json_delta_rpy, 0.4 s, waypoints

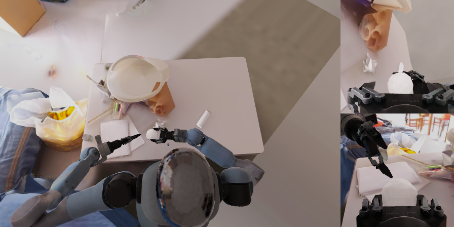R 289 154 118, 15 88 -45, 99 -17 0, 61. L 281 217 154, 45 -85 -28, -13 -37 92, 103. Camera 43 33 1218, 33 -1 -94, -1 -100 0

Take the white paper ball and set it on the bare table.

{"right": {"position": {"x": -17.5, "y": -36.4, "z": -39.1}, "rotation": {"roll": -3.1, "pitch": 0.3, "yaw": 0.1}, "grip": 0.18}, "left": {"position": {"x": -15.8, "y": 36.9, "z": 10.9}, "rotation": {"roll": 0.2, "pitch": -0.1, "yaw": 0.5}}}
